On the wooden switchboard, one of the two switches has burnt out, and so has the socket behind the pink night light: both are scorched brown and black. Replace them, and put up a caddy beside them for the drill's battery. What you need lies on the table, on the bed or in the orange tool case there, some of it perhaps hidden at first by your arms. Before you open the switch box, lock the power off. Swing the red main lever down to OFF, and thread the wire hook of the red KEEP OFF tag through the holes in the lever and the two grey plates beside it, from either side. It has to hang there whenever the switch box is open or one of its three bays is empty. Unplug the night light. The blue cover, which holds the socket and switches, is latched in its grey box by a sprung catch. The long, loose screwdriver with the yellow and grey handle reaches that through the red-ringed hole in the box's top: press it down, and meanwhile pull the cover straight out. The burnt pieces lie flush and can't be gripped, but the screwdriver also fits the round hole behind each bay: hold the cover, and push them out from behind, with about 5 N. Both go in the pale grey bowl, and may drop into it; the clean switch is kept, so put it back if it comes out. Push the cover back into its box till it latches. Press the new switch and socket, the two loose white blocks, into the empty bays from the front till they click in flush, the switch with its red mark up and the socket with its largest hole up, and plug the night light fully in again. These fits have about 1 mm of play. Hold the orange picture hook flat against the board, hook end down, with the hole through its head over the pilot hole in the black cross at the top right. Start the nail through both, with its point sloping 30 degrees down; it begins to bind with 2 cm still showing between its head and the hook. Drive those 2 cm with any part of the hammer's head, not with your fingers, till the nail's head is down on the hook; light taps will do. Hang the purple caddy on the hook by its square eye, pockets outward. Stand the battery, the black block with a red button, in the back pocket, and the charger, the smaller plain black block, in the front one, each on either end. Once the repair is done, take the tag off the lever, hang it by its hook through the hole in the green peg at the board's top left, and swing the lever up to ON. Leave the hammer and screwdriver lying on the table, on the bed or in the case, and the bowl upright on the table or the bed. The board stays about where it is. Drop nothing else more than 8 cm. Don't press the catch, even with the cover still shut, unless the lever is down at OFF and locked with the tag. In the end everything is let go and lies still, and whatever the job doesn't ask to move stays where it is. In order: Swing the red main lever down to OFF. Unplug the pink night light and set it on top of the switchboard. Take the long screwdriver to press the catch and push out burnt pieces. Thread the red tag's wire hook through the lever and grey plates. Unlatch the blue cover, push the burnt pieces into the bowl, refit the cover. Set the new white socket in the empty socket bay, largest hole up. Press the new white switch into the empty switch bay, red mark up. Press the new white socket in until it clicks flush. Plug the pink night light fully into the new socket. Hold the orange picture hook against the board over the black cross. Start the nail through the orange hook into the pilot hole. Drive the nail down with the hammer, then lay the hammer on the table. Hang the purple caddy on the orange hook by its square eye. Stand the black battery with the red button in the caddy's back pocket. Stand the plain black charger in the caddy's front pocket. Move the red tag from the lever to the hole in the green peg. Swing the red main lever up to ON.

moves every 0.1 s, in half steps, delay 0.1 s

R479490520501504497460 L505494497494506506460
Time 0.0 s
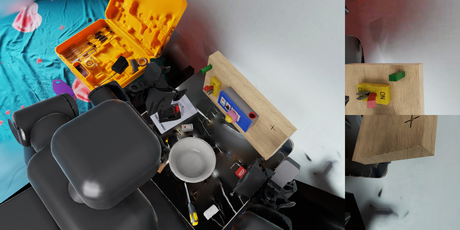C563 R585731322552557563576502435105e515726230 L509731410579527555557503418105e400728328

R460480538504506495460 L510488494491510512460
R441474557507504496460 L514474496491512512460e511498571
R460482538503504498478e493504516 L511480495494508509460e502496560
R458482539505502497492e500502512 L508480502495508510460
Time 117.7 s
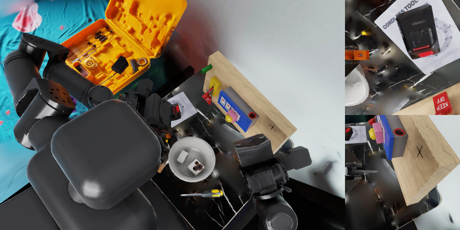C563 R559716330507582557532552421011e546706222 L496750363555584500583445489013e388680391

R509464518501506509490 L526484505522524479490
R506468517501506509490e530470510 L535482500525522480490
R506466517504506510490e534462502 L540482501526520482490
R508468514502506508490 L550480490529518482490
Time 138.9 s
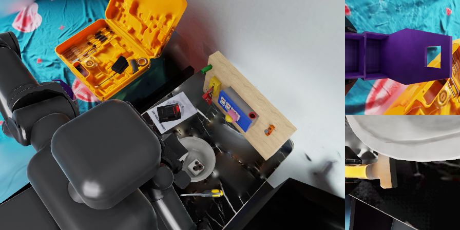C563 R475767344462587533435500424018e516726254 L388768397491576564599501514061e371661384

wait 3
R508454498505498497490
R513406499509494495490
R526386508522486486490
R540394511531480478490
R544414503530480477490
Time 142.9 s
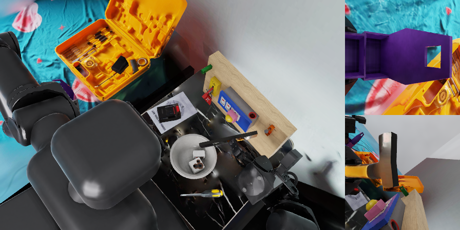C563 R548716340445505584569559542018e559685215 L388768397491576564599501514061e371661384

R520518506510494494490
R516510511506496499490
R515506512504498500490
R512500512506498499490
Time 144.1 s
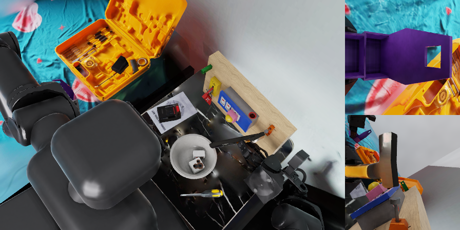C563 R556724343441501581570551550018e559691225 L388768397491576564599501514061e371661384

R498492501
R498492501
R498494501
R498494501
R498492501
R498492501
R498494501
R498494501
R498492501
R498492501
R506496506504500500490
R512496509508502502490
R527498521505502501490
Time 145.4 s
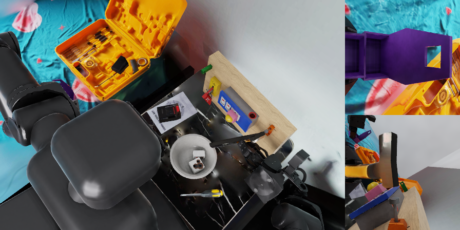C563 R556724343441500581570550551018e559692226 L388768397491576564599501514061e371661384

R537500529
R525494522
R512492512
R494494494
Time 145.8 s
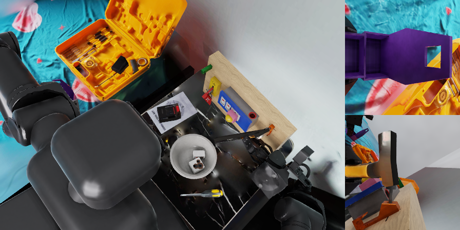C563 R560724347441498580569549553018e559693231 L388768397491576564599501514061e371661384

R483492484
R499498498
R523504519
R523500519
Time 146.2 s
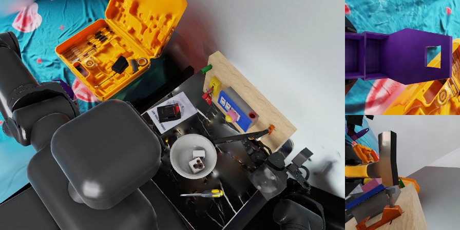C563 R560725346441498581570549552018e559693229 L388768397491576564599501514061e371661384

R512496509
R500496496
R487492487
R502496499
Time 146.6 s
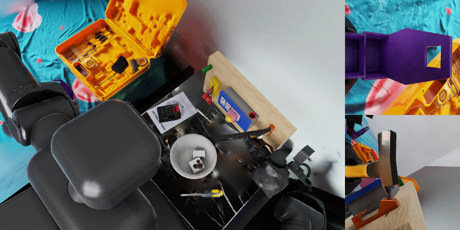C563 R561725347441499581570549552018e559694232 L388768397491576564599501514061e371661384

R522504517
R520502518
R513500511
R501494497
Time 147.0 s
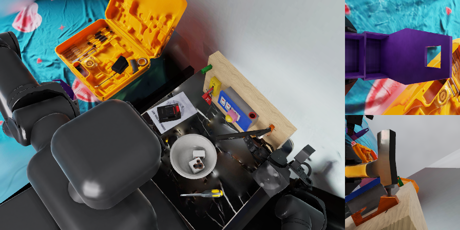C563 R562725348440498580569549553019e559694233 L388768397491576564599501514061e371661384

R488488488
R502496499
R518506515e493516527
R523506519e494516529
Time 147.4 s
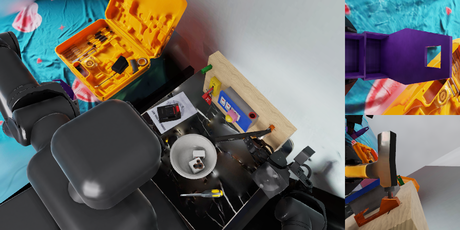C563 R562726348440499580570549552018e559694232 L388768397491576564599501514061e371661384

R517502513
R512500504
R509500504
R508498502
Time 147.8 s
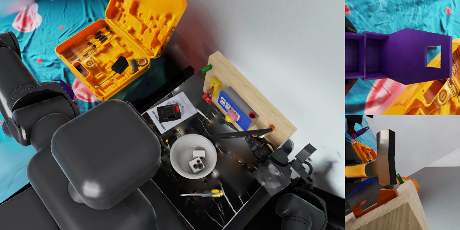C563 R563726349440498580569549553018e559696235 L388768397491576564599501514061e371661384

R500492496
R492488491
R488484488
R487486489
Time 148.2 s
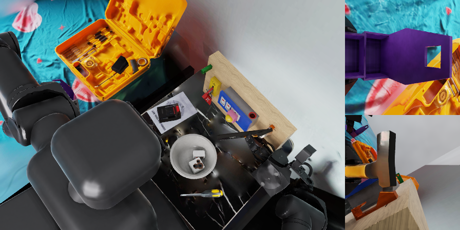C563 R563726348441499581570549551018e559695233 L388768397491576564599501514061e371661384

R488486491
R488486491
R489486493
R489486493
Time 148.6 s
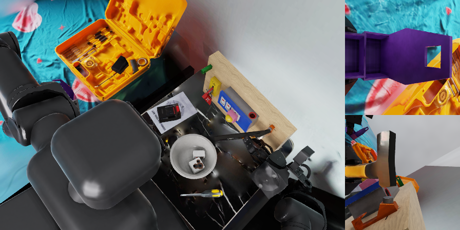C563 R561724347441499581570549551018e559694230 L388768397491576564599501514061e371661384

R492490495
R496492498
R500494500
R500492500
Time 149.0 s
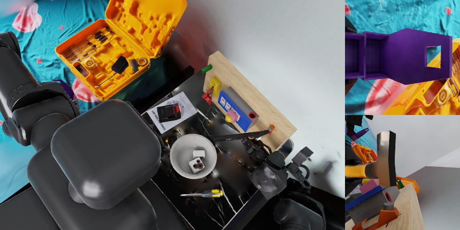C563 R559724346441499581570549552018e558694228 L388768397491576564599501514061e371661384

R500492500
R500492500
R500494500
R500494500
R500496500
R500496500
R500496500
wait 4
R477492481500498496490
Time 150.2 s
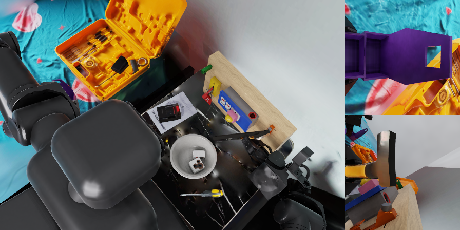C563 R559723346441498581570549552018e558693227 L388768397491576564599501514061e371661384

R455486462500496488490
R460490466500494488490
R475482475497492480490
R486470478497488469490
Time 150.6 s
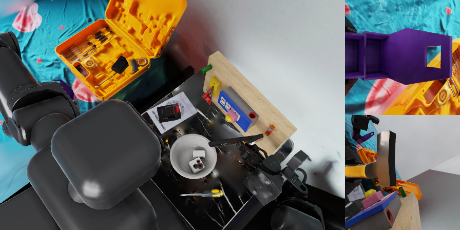C563 R553721340439503579572544554018e559690221 L388768397491576564599501514061e371661384

R491462477499486463490
R493462481499486463490
R493470481499488463490
R495476480499488461490
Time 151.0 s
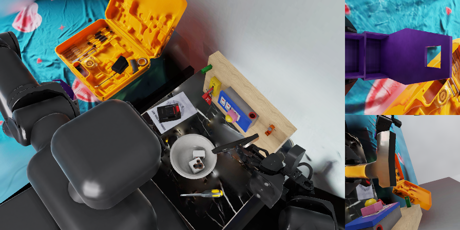C563 R551715336434520573575527560018e561682217 L388768397491576564599501514061e371660384

R496488482499488468490 L510472496499502498490
R496494486499490472490 L517442494499506498490
R496500486499492475490 L519428493499506498490
R498500492499496487490 L509458492
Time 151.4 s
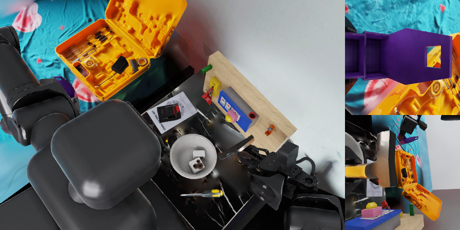C563 R550713332435535567574510566018e562677214 L391761396494577564599499511061e372655386

R499504494499496487490 L525470487496508498490
R498510489499494479490 L545464482494514494490
R496510486497492476490 L555458478493516493490e510450501
R496506490500494484490 L537472484495510496490e501462495
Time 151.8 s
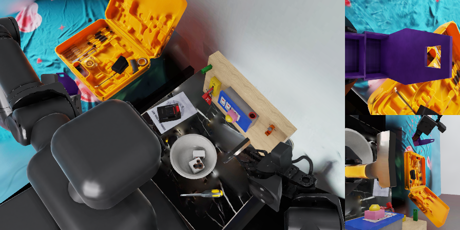C563 R549714330437544564572502569018e562675213 L398753393501579562600496504061e375648388

R498506492500494484490 L538474486495510496490
R498510489499494479490 L551468483494516494490
R496510486498494478490 L562462479493518493490
R498506492500496484490 L543474486495512496490
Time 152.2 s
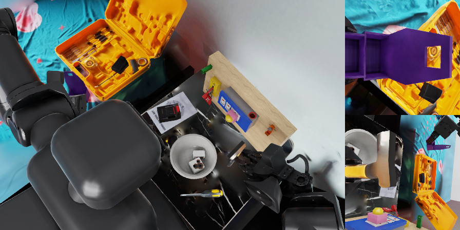C563 R548716327440552561568493573018e562673211 L408747390510581558600492494061e377640388

R498506492500494484490 L546482483496512493490
R498510489499494479490 L557482479493516493490
R496510486498492478490 L568480477493520493490
R499508491498496485490 L547484485497514495490e505482497
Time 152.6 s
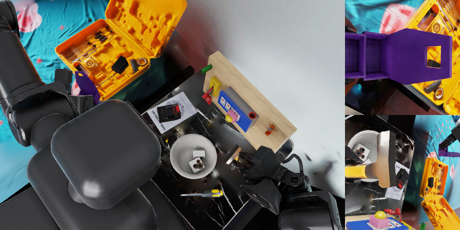C563 R547717325445560558563484576018e562671210 L419743386519583553598487484061e380635388

R499506491500496484490 L549490484496514493490
R500510488498494478490 L560494480493516493490
R497510488497492476490 L573492477494518490490
R498506492500494484490 L552494485496514493490
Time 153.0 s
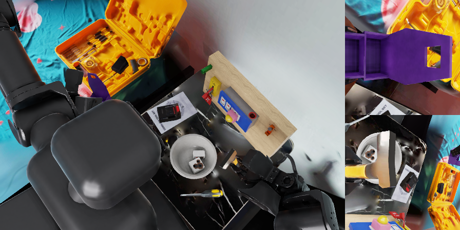C563 R547719323451568555557477579018e561669208 L430742382528584547595482474061e381633388

R498506492501494486490 L550496486496514493490
R500510488499492479490 L563496480495518491490
R496510486498490478490 L574494476494520490490
R498506489498494485490 L552496485496514493490
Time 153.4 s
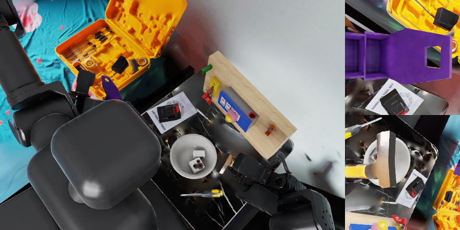C563 R546721320457574551549471582018e561668207 L441741377538584539590476464061e382633389

R499508491498494485490 L552494485496514493490
R500510488499492479490 L564496477493516493490
R496510486498490478490 L577492476494520490490
R498508489498494485490 L554494485498514492490
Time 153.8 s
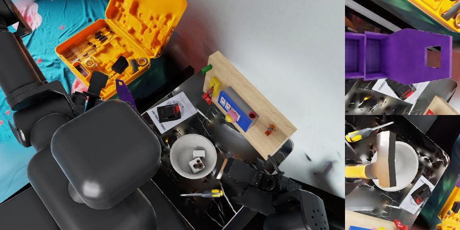C563 R545722318464580548539466586018e561667206 L453741373545584531585471456061e382635389

R499508491498494485490 L553494487499512494490
R500510488497492480490 L560498480498514497490
R496510486498490478490 L574494478499516494490
R498506492499492487490 L554494488500510493490
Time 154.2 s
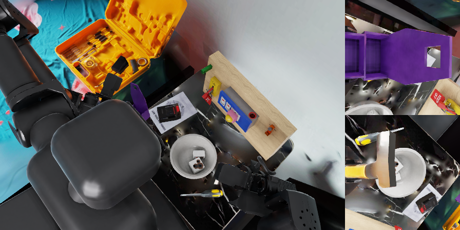C563 R544724315472585544530464588018e560667206 L465741368551583524579467448061e380642390

R497510488497488480490e496508498 L547494492501508495490
R498516482496484470490 L550498486502510499490
R488518477496482470490 L561494484502510496490
R486518478496480470490 L562492486501510495490
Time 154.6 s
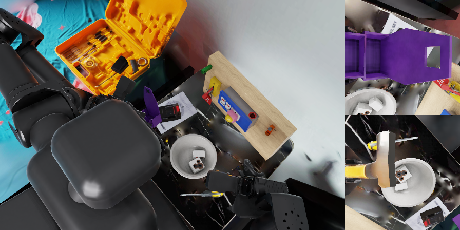C563 R544726312483590540514462592018e560667205 L475741365554582520574465442061e378656389

R490518476493480469490 L560494487503508498490
R489518474493478469490 L558494488506506499490
R488518477493478469490 L561494484505506497490
R488520477493478469490 L560494487506506499490
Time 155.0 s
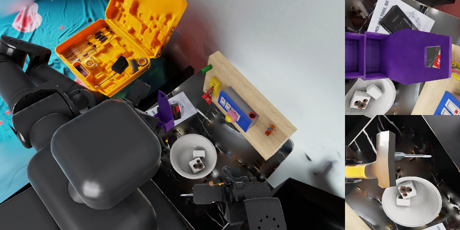C563 R542729307499594534491467594018e559668205 L486740361556581519570466437061e378679385

R489520481494482475490 L565496484507506500490
R486520485496486482490 L569496479508506502490
R489520486497486483490 L571498478510506501490
R492516491498490489490 L550498486507504500490
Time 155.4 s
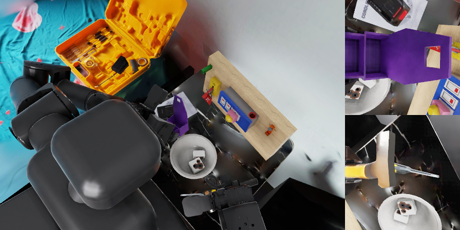C563 R541733303513594530474474593018e559670205 L499739357555581521568471433061e390700380

R494520490497492488490 L547500485505502501490
R495524489497488483490 L558500481509504504490
R486530485495486484490 L569498474511506503490
R491520489495492489490 L549498484507504500490
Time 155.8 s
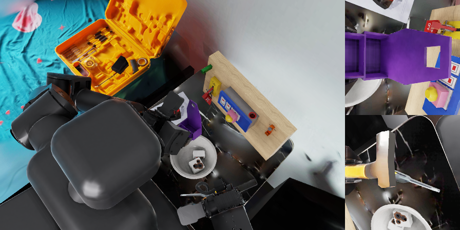C563 R541737300521593529464480591018e559672205 L511739353555580524567476429061e405711377

R489526490497490488490 L547502485507504503490
R492534491498488482490 L558504483509504504490
R488544484495486484490 L570500476511504503490
R491534489496490490490 L547502485508502502490
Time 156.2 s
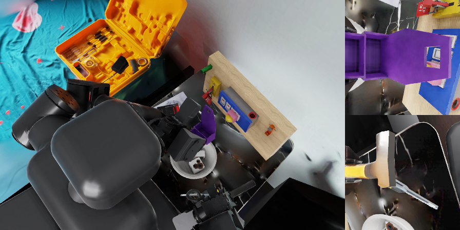C563 R539742298529591529455487588018e558675205 L522739349554579527565480427061e420714375

R495526491498494492490 L546510483509504504490
R497524495496496490490 L556518480509504504490e579472517
R495528491496494490490 L565518479512506504490
R495520496500496496490 L544514487508504505490
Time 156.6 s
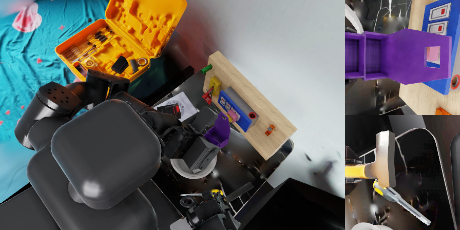C563 R539747296535589528449493586018e557678206 L534741345554579530563486424061e435710379

R494528494499494494490 L539518490507502503490
R496536493499490487490 L542526488508502502490
R492542491496492490490 L548528482508504502490
R493540493497496495490 L547530485507502503490
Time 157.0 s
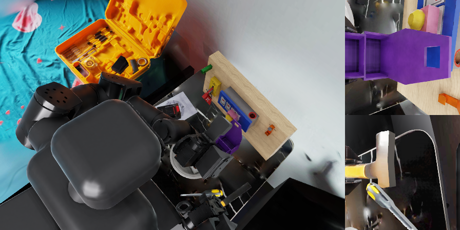C563 R538752294539587529445497583018e556681206 L543744342553578533562491422061e445709375

R498536497 L542526488507502503490
R496536498500498496490 L534524491507502503490
R496536498 L531522493505502501490
R496536498499498498490 L531524493505502501490e531488490
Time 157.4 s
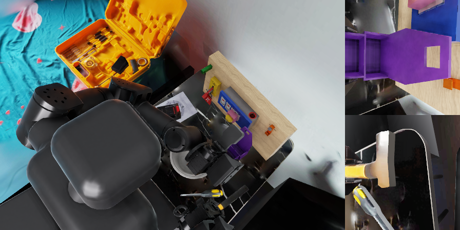C563 R538759293542586529443500582018e555684207 L551749339552577536561496421061e453709371

R499530498 L531524493505502501490e533486489
R498524501e489518497 L530522491505502501490
R499514503e491514496 L517514494
R499514503 L512506504
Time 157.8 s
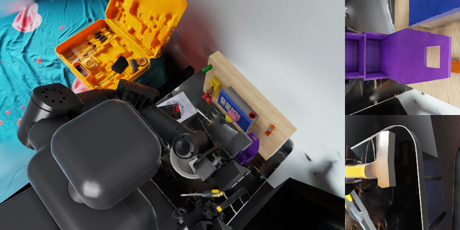C563 R537764293542586528442501582018e554687208 L557753337552577537559499420061e459707368

R500516504 L515504509
R499512503 L520504509
R499506503 L519504507501500502490e520482502
R499504503 L517502508e519482505
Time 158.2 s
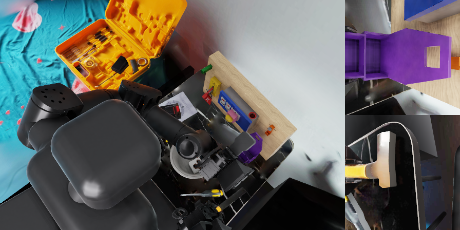C563 R537766293542586529442501582018e553688207 L560754338552577538559499420061e461706367

R498504501 L515502509
L510504505
L510504505
L512504504503502501490
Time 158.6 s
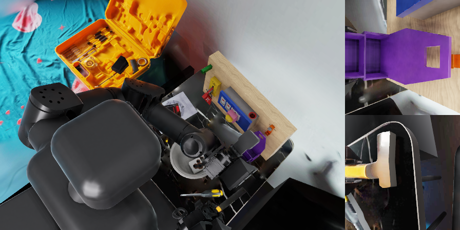C563 R538767293542586529442501582018e553688208 L563755339552577538559500420061e464704367

L512504504
L507502503
Le504490507
Le504492507
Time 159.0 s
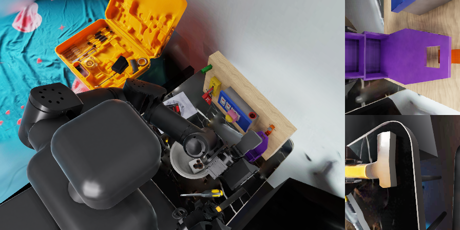C563 R537767293542586529442501582018e553688208 L565755340552576538559501419061e465703367

hold
hold
hold
R501500502500498500526 L507500507499498498490
